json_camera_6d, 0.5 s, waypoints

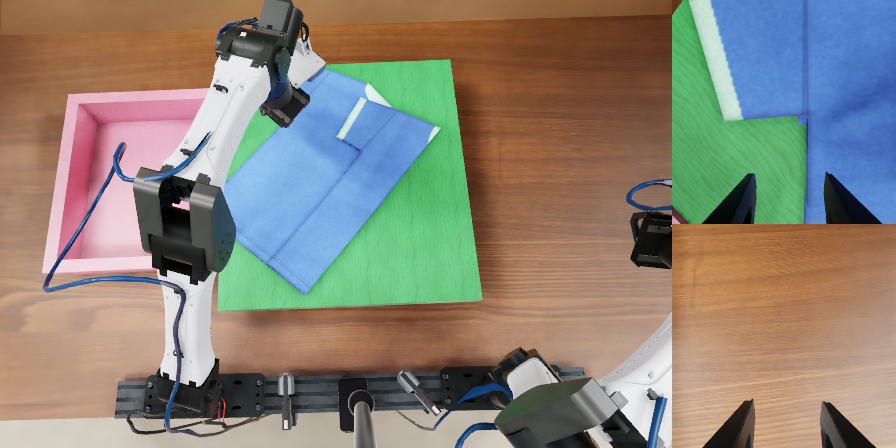R 451 -2 703, 8 -36 93, 99 10 -4, 33. L -99 -209 872, 1 4 100, 76 65 -3, 32. Camera 885, -1 -31 -95
{"right": {"position": [0.451, -0.002, 0.703], "rotation": [0.080, -0.926, -0.370, 0.994, 0.104, -0.044], "gripper": 0.033}, "left": {"position": [-0.099, -0.209, 0.872], "rotation": [0.650, -0.760, 0.029, 0.760, 0.649, -0.032], "gripper": 0.032}}

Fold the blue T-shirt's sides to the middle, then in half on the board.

{"right": {"position": [0.451, -0.002, 0.704], "rotation": [0.081, -0.926, -0.369, 0.994, 0.104, -0.042], "gripper": 0.032}, "left": {"position": [-0.095, -0.193, 0.898], "rotation": [0.650, -0.758, 0.047, 0.760, 0.649, -0.038], "gripper": 0.032}}
